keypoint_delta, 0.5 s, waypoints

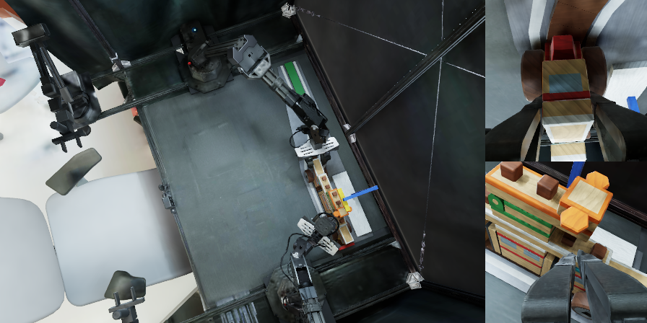R 317 1217 39, 68 47 57, 71 -23 -66, 0. L 284 1280 232, 15 87 -48, 96 0 30, 31. Camera 1349, 1 98 20, 100 -1 0

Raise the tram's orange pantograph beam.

R510502509500500502500500502 L500500500470500491529500510
